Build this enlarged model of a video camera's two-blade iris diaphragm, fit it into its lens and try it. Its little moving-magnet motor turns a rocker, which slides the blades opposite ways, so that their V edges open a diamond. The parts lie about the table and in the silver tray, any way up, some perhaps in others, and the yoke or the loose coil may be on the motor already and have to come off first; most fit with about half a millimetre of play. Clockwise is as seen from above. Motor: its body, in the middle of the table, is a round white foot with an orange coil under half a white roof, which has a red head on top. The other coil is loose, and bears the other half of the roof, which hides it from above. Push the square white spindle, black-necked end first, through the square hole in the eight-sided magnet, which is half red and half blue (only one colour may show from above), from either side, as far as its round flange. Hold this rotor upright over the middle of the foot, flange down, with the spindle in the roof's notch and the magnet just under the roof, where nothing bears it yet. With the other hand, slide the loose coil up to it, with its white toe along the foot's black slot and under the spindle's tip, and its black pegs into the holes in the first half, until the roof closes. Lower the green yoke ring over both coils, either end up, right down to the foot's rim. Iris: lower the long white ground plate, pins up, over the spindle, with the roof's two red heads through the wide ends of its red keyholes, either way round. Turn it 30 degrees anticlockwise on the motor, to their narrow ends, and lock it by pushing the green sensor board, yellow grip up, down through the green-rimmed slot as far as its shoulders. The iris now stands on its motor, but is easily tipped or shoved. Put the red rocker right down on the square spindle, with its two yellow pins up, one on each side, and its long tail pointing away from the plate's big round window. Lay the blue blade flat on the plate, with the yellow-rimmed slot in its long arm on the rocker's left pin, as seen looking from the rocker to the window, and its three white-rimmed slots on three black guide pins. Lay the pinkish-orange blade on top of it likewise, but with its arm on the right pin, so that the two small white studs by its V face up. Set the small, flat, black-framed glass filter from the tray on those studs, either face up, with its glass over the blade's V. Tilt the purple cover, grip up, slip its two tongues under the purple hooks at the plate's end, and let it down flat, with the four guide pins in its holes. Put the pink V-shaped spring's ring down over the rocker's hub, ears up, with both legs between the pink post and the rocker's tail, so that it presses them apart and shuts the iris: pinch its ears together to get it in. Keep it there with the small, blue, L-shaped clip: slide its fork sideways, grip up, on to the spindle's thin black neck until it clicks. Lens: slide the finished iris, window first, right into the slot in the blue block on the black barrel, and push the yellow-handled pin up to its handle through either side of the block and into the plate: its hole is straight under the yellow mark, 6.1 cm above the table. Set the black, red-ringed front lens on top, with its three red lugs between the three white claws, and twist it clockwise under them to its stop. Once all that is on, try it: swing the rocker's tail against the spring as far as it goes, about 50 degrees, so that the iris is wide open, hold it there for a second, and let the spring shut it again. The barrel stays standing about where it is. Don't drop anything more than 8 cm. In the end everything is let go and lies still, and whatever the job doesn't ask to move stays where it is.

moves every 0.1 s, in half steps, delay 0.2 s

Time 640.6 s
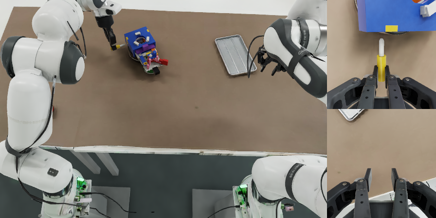C564 R603701386500600500592500461038e606621267 L445746448517593466542462417014e419649356

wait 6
L500498497494498497490
L500498497490498496490
L501500501487498493490
L500502508486498491490
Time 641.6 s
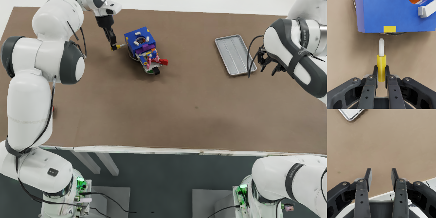C564 R603701386500600500592500461038e606621267 L445745447517592465542461418014e419649357

L503506514484498490490
L504510516484498490490
L506510517484498490490
L506510517484498490490
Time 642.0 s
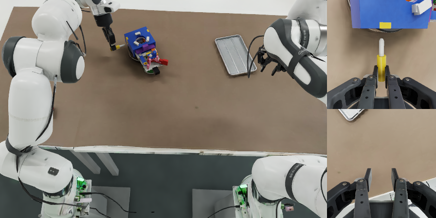C564 R603701386500600500592500461038e606621267 L445744445521588458541453422014e418652359

L507508518484498493490
L507508518484498493490
L508508517484496493490
L508508517484496493490
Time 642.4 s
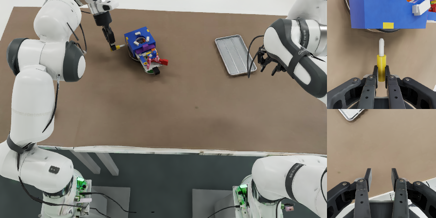C564 R603701386500600500592500461038e606621267 L445744445525584451539445426014e416659364

L508508517484496493490
L507508518486496491490
L507510518486496491490
L506510517486496491490
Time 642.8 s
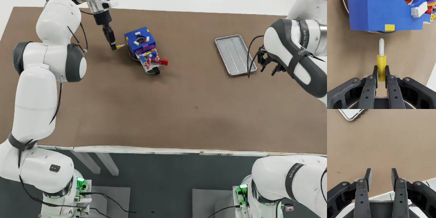C564 R603701386500600500592500461038e606621267 L445744446528578444536437431014e414669369

L508512517489496494490
L508514520493496496490e480626525
L511516520
L514512517
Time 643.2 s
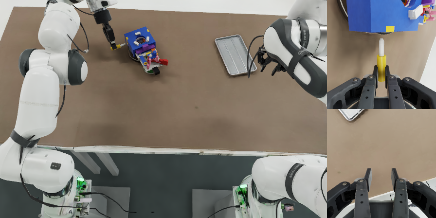C564 R603701386500600500592500461038e606621267 L446743446531572438534431436014e411682374

L517506511503494500490
L510504507
L503504506
L501506504
